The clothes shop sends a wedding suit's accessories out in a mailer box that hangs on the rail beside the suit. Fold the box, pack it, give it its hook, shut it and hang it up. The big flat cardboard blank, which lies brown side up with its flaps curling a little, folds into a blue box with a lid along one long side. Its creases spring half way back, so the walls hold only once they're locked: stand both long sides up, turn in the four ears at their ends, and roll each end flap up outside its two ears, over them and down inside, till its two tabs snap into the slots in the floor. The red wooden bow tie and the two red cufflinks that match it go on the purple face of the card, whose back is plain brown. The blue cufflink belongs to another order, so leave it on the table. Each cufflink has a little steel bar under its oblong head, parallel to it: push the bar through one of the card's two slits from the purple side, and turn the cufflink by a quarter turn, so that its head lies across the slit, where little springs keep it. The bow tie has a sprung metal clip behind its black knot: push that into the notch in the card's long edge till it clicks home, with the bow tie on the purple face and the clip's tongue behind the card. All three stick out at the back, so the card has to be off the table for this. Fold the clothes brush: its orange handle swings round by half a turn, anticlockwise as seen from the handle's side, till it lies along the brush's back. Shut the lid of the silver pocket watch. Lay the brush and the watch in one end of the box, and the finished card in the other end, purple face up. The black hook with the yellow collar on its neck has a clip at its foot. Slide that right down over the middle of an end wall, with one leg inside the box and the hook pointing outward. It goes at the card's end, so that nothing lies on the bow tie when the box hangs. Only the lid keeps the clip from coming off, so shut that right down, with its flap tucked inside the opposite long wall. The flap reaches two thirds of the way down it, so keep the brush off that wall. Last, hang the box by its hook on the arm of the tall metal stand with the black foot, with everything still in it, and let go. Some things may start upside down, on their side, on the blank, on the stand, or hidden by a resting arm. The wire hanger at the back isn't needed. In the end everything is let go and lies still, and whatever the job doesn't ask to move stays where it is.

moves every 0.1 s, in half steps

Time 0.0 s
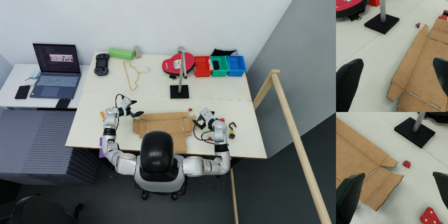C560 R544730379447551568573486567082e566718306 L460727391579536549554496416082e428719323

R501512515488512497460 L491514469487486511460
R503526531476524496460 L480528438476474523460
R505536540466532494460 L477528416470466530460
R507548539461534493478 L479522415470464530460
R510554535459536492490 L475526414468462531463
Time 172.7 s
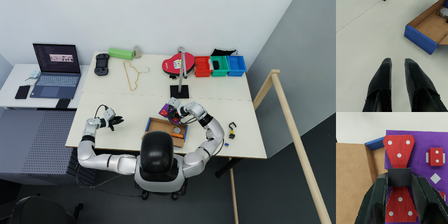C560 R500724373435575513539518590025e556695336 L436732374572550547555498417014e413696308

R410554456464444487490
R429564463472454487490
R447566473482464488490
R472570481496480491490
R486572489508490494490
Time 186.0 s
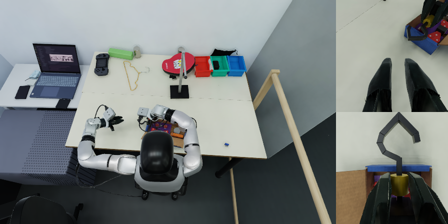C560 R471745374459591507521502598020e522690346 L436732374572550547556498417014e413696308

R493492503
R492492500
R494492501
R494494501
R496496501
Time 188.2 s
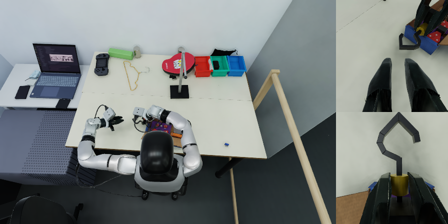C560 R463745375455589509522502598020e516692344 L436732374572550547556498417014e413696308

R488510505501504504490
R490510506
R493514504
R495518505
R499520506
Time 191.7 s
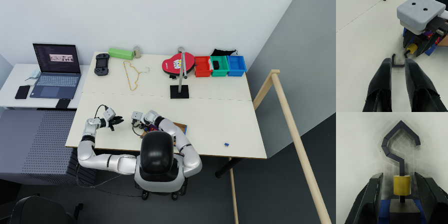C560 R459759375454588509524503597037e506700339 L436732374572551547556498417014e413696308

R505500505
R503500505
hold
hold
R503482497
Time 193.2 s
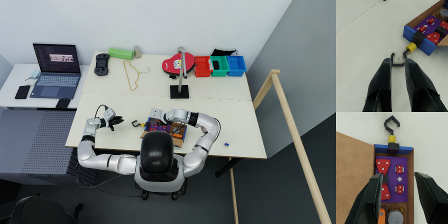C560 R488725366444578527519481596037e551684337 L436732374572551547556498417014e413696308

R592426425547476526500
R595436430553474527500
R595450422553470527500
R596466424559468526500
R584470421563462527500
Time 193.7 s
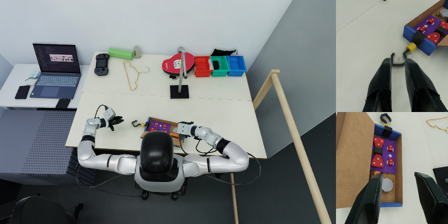C560 R515717354431556545516451586037e572676299 L436732374572551547556498417014e413696308

R587498418561460531500
R610534409550468530500
R595574403533472524500
R581594417523482518500
R536600428510492509500
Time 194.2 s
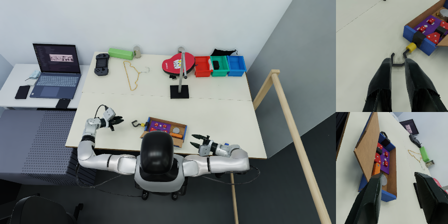C560 R532727339414523544514426566037e573679298 L436732374572551547556498417014e413696308

R501600436
R488560462
R494528482
R504506493
R503504495
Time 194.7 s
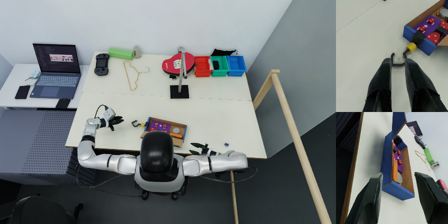C560 R531736334413523544513425564037e574685300 L436732374572551547556498417014e413696308

R503504495
R503504495
R503502497
hold
hold
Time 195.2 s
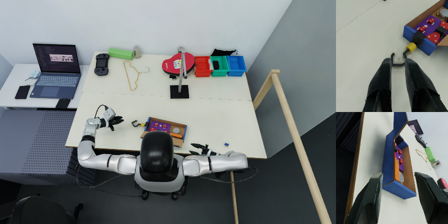C560 R531737333414524544513426565037e574685300 L436732374572551547556498417014e413696308

hold
hold
R480508508
R459514517502502500500
R445516524
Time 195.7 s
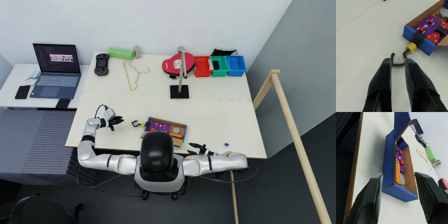C560 R527738334414523545514426565037e575686301 L436732374572551547556498417014e413696308

R449514525502504499500
R465510518
R470506515
R472504514
R471502512
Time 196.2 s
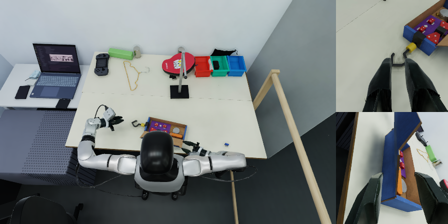C560 R520741338415524547515425565037e575689303 L436732374572551547556498417014e413696308

R479502509
R482500508
R482498508
R477498509
R477498509
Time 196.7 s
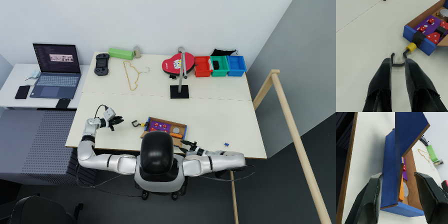C560 R517742339415525547515426565037e575691304 L436732374572551547556498417014e413696308

R479498509
R484496508
R488494505
R491494504
R491494502
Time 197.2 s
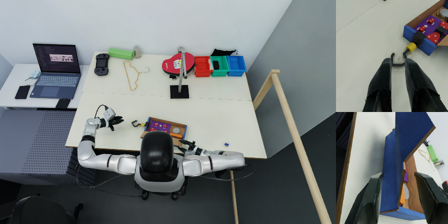C560 R516742340416525547515426565037e575692304 L436732374572551547556498417014e413696308

R493494503
R493492503
R493494503
R496496501
hold
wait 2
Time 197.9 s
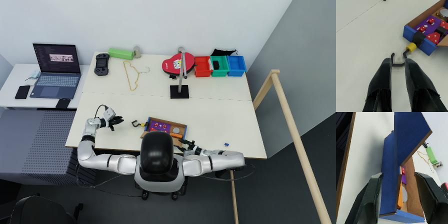C560 R515741341415524547515425565037e574692304 L436732374572551547556498417014e413696308

R500500500500500500463
R500500500500500500463
R500500500500500500478
hold
hold
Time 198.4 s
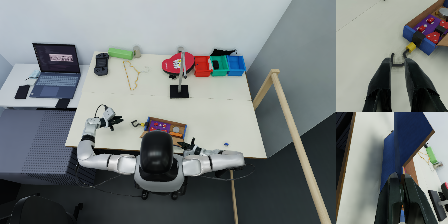C560 R515741340415524547514425565002e574692305 L436732374572551547556498417014e413696308

hold
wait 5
R507494506485498505499
R512490511470494507499
R519486515459494509499
R520486513455494510499
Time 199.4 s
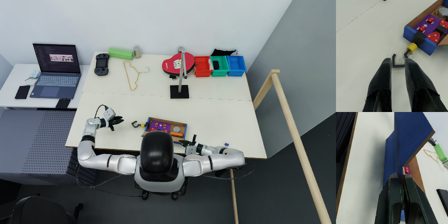C560 R517740343413528540514437576002e574690306 L436732374572551547556498417014e413696308

R522488513454494512499
R521490515455494510499
R523492518453494509499
R521492517453496507499
R522494520453496507499
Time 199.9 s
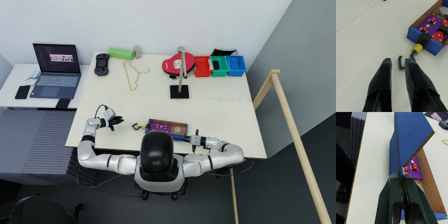C560 R520737347409534524513467594002e574689309 L436732374572551547556498417014e413696308

R522494522455496508499
R516498518470498505499
R515498514472498504499
R515498516475498502499
R514498518473498502499
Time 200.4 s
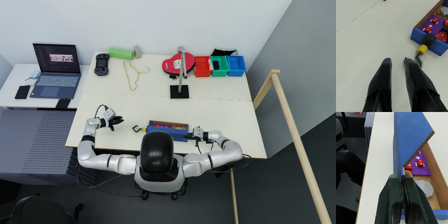C560 R523737349407535512510491599002e573690312 L436732374572551547556498417014e413696308

R514498518473498502499
R514500520473500502499
R514500518473498502499
R513500515479500501499
R512500511490502500499
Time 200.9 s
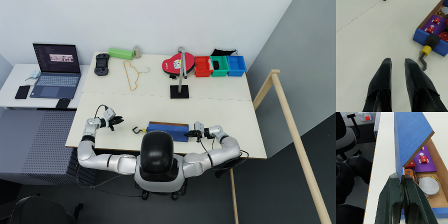C560 R524737351406534503507510599002e572691315 L436732374572551547556498417014e413696308

R508500508
R506500508
R506500508
R507498506
R505500505
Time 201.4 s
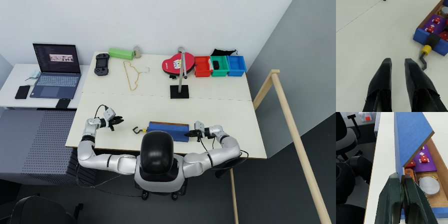C560 R524737352406534503507511599002e572691316 L436732374572551547556498417014e413696308

R503500505
R503498503
hold
hold
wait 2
R502498500500500500540
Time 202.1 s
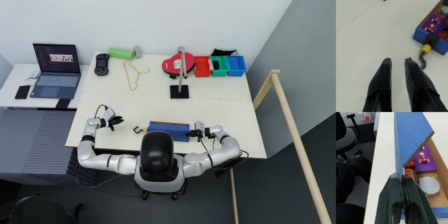C560 R525737352406535504508511599007e572691315 L436732374572551547556498417014e413696308

R506496501500500500540
R535488498519498498540
R567482495538498497540
R563474496560498492535
R538468503573500487519
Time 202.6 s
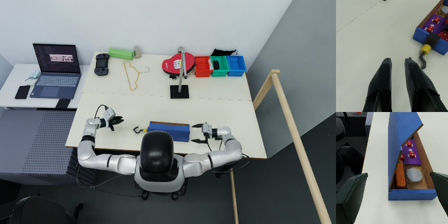C560 R535734353408536514510487599077e573690311 L436732374572551547556498417014e413696308

R512468503578498484505
R500470502576498483500
R484472500574496483500
R478474499574498483500
R453482499567496485500
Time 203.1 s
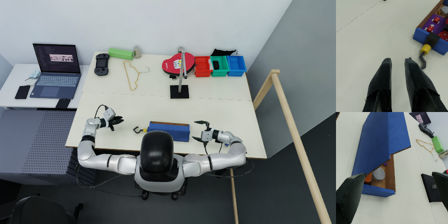C560 R535727356414533539509434575079e574686306 L436732374572551547556498417014e413696308

R434486503561496486500
R419494505544496490500
R414500506530496493500
R441504505515498497500
R471502499506498499500
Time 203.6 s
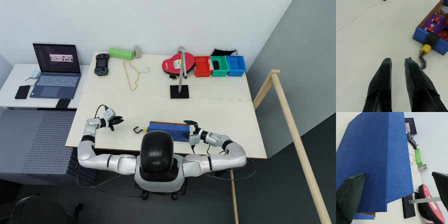C560 R521726357416527547503416554079e574685305 L436732374572551547556498417014e413696308

R492502498
R495500497
R495500497
R495502497
R495502497
R497502497
hold
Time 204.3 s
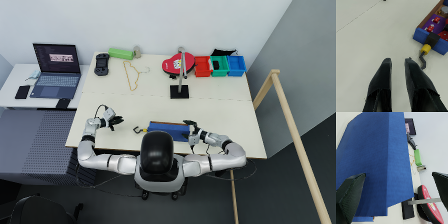C560 R521726357416526547503416554079e574685305 L436732374572551547556498417014e413696308

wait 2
R496510491
R494518484500498500500
R495522485
R498524489
R499524494
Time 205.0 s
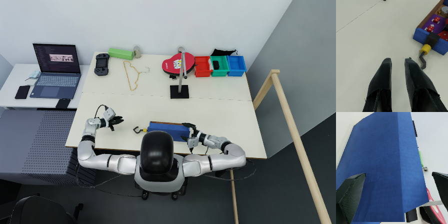C560 R519729355415525545503415553080e574687305 L436732374572551547556498417014e413696308

R501524494
R503526495
R503526495
R503528495
R504534491
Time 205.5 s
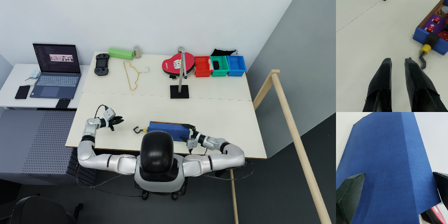C560 R519732355415522547506414551081e574689306 L436732374572551547556498417014e413696308

R505538487495500495500
R506542483494498492500
R507542481492498492500
R507542481490498491500
R506540483491498494500
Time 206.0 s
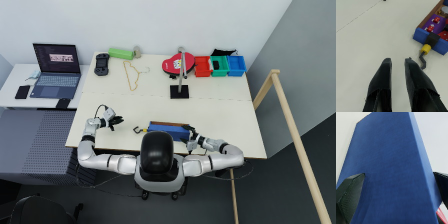C560 R519735354414521547506414551081e574692307 L436732374572551547556498417014e413696308

R506538485493500494500
R506530485493500494500
R505524487494500492500
R505520489494500492500
R505520489493498494500
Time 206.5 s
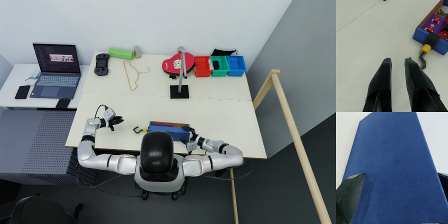C560 R519737354415522548506414551081e574693307 L436732374572551547556498417014e413696308

R505518487493498494500
R505518487493498494500
R504514491495500495500
R503510495
R503510495
